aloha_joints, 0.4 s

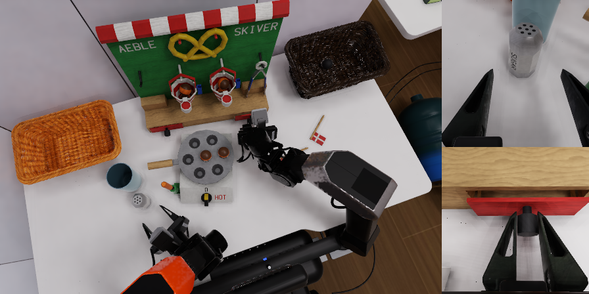R joints 32 117 -49 -32 -34 22, 424 -170 24, 86 -14 -48, -16 -99 0, 18. L joints -65 113 -48 46 78 -116, 235 195 60, 85 46 -25, 48 -87 4, 63. Camera 158 28 845, 26 -9 -96, -33 -95 0
[-1.137, 1.967, -0.835, 0.800, 1.353, -2.027, 0.68, 0.565, 2.049, -0.851, -0.555, -0.593, 0.381, 0.19]

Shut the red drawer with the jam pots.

[-1.137, 1.967, -0.835, 0.800, 1.353, -2.027, 0.68, 0.552, 2.067, -0.880, -0.553, -0.581, 0.377, 0.12]
